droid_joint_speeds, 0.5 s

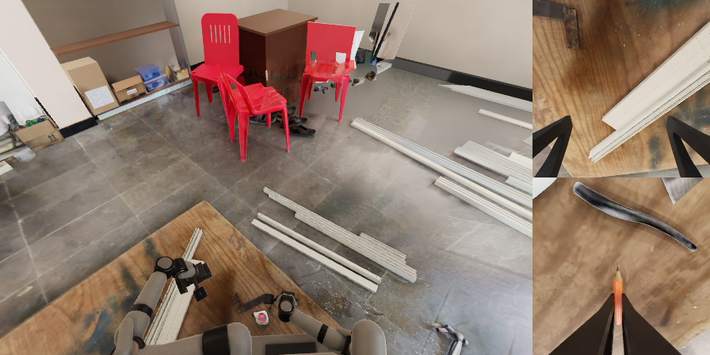R joints -1 14 -56 -96 -69 68 -72, 333 2 22, 1 0 -100, 98 -19 1, 6. L joints -21 88 -20 -108 -26 -52 -65, 362 391 284, 0 0 -100, -53 85 0, 89. Camera -48 72 1340, 70 1 -71, -1 -100 -3

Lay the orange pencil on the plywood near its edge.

[0.02, -0.03, 0.02, 0.06, 0.00, -0.05, 0.04, 0.73, 0.00, 0.00, 0.00, 0.00, 0.00, 0.00, 0.00, 0.01]
